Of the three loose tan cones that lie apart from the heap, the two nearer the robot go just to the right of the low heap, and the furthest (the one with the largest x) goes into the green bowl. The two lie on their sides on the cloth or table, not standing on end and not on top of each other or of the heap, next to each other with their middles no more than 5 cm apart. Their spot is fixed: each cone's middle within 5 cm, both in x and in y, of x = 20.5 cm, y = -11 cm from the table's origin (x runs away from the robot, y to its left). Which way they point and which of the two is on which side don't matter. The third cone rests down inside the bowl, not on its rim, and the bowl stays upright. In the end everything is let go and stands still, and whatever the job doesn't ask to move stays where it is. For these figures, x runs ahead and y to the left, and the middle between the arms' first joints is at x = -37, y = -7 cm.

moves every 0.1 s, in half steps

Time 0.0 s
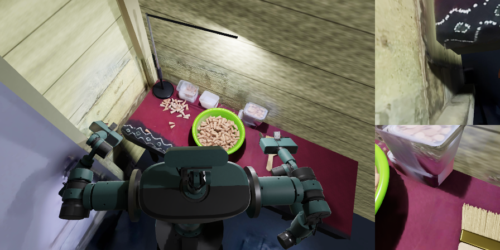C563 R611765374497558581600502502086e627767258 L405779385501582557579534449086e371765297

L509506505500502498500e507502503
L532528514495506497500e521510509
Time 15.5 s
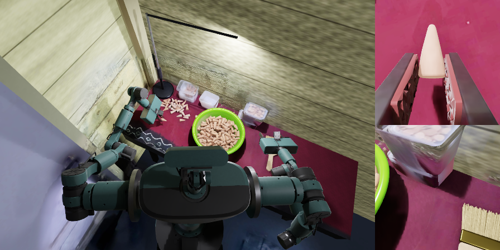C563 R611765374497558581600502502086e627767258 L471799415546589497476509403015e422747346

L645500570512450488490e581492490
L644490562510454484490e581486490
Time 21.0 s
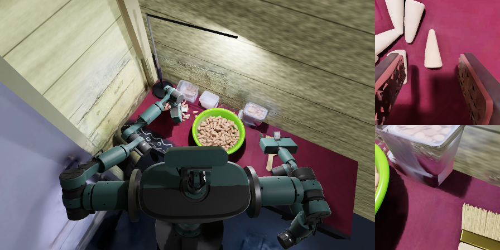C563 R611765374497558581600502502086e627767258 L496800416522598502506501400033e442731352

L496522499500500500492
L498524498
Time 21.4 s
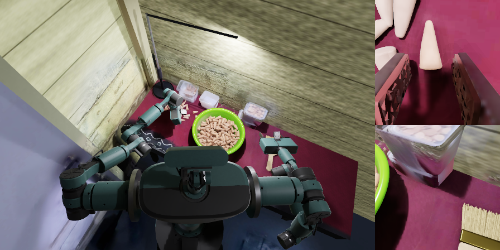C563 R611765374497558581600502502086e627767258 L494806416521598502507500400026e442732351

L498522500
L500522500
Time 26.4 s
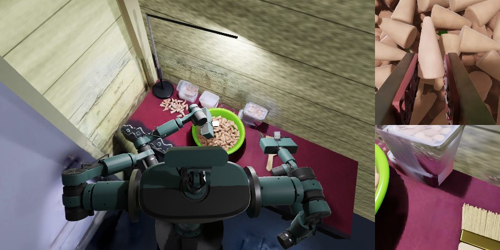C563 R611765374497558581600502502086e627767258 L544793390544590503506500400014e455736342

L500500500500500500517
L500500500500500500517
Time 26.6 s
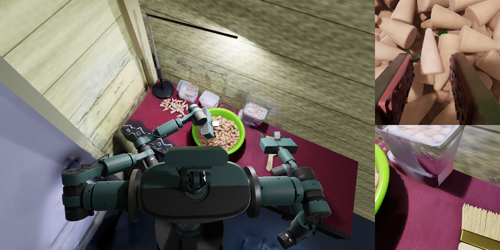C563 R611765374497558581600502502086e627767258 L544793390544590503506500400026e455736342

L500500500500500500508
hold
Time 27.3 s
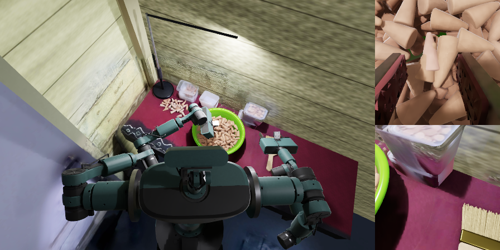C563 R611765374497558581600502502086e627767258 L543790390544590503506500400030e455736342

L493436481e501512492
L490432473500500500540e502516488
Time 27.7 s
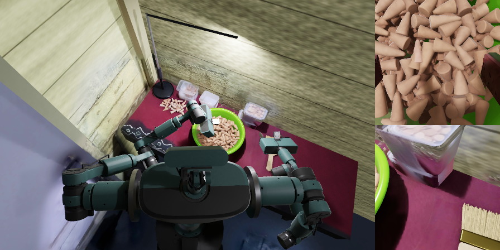C563 R611765374497558581600502502086e627767258 L542775384544590503507500400071e455738341

L486436462500500500523
L493464477500500500506
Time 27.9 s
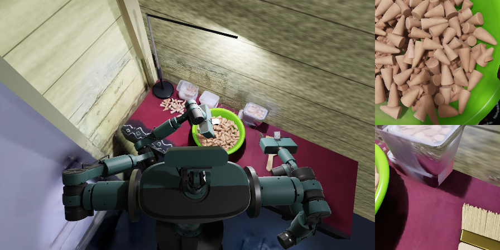C563 R611765374497558581600502502086e627767258 L540769381544590503507500400085e455738340

L499492494
hold
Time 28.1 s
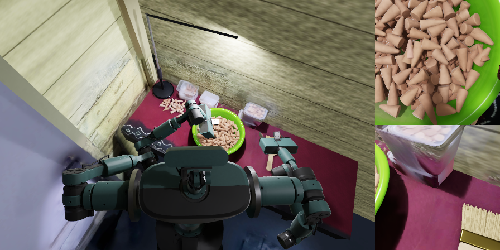C563 R611765374497558581600502502086e627767258 L540768380544590503507500400085e455738340

hold
hold
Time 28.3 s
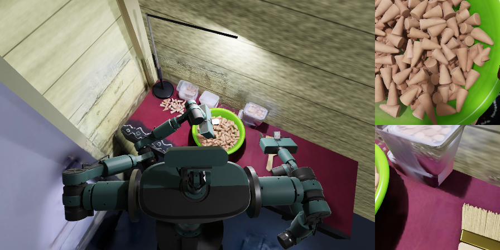C563 R611765374497558581600502502086e627767258 L540768380544590503507500400085e455738340

hold
hold
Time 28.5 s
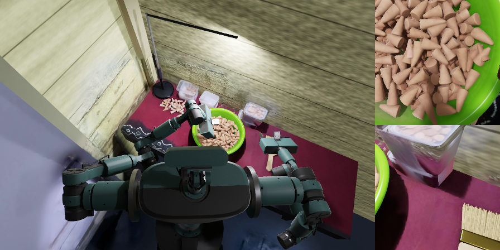C563 R611765374497558581600502502086e627767258 L540768380544590503507500400085e455738340

hold
hold
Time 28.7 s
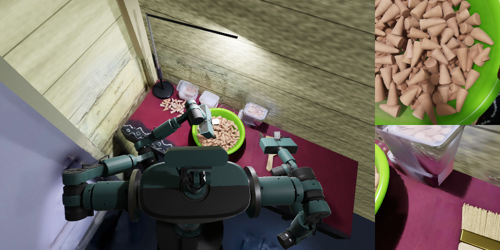C563 R611765374497558581600502502086e627767258 L540768380544590503507500400085e455738340

hold
hold
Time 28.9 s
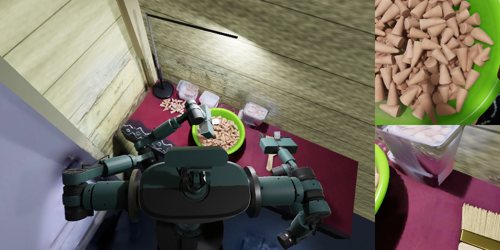C563 R611765374497558581600502502086e627767258 L540768380544590503507500400085e455738340

hold
hold
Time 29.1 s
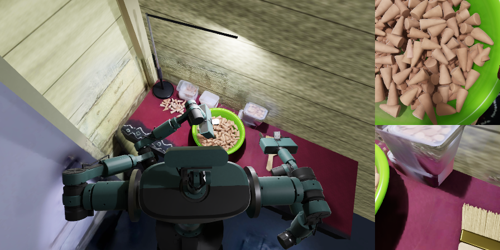C563 R611765374497558581600502502086e627767258 L540768380544590503507500400085e455738340

hold
hold
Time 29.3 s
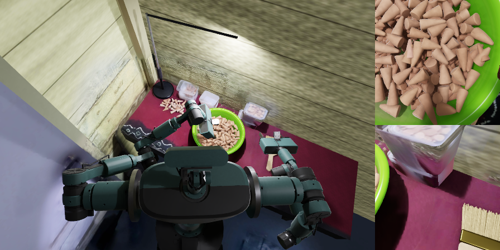C563 R611765374497558581600502502086e627767258 L540768380544590503507500400085e455738340

done
